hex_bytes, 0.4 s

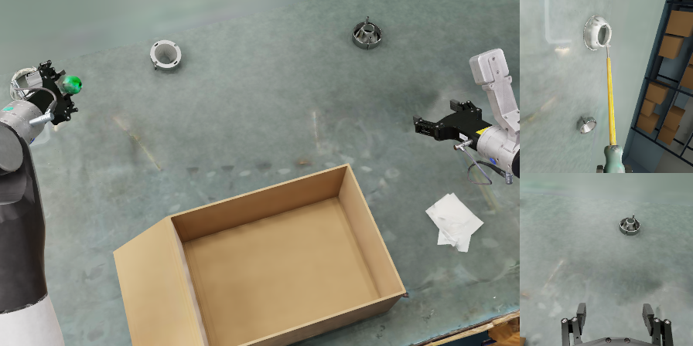R 314 798 509, -33 58 74, 91 0 41, 69. L -325 722 516, 6 56 82, -34 -76 55, 26. Camera 967, 0 90 44, 100 0 0

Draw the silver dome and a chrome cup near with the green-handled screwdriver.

80080080080080080000091D7BA95C800800800FFF
